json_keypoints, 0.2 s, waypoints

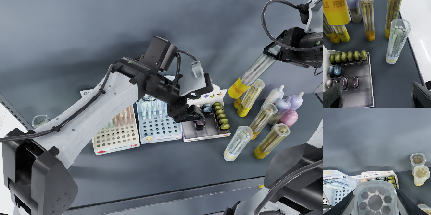R 345 -382 363, 73 19 -66, -7 -94 -35, 38. L 304 -194 231, -9 -78 -63, -99 12 0, 71. Camera -25 -35 708, 58 -10 -81, -17 -99 0
{"right": {"points": [257.3, -405.3, 441.9, 346.5, -355.3, 372.9, 342.6, -409.3, 352.8]}, "left": {"points": [314.5, -100.5, 306.4, 258.9, -188.3, 231.2, 349.2, -198.8, 231.6]}}

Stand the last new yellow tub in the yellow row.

{"right": {"points": [269.3, -436.3, 456.9, 354.9, -431.5, 372.3, 353.9, -451.4, 372.5]}, "left": {"points": [280.0, -178.3, 277.9, 216.6, -258.4, 200.2, 305.5, -276.6, 199.5]}}
